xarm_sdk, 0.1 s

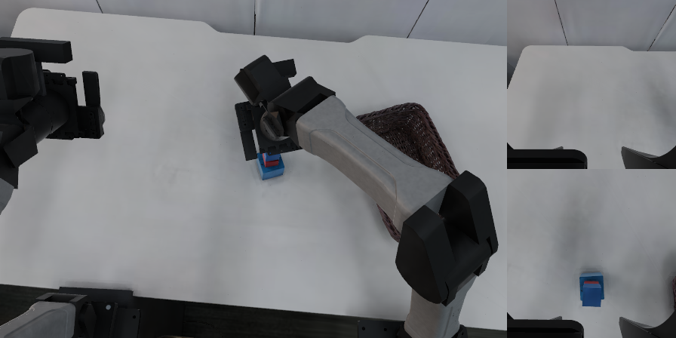R 332 -38 147, 35 9 -93, 27 -96 1, 74. L 331 301 252, 72 0 -70, -1 -100 -1, 74. Camera 21 1 877, 35 0 -94, 5 -100 2
right.set_servo_cartesian([332.0, -37.7, 147.1, 179.2, -21.1, 15.9])
right.set_gripper_position(850)
left.set_servo_cartesian([331.3, 301.2, 252.1, -178.9, -45.8, -1.3])
left.set_gripper_position(850)

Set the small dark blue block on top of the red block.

right.set_servo_cartesian([332.7, -38.1, 165.4, 179.7, -23.0, 15.2])
left.set_servo_cartesian([331.3, 301.5, 251.9, -178.8, -45.7, -1.3])
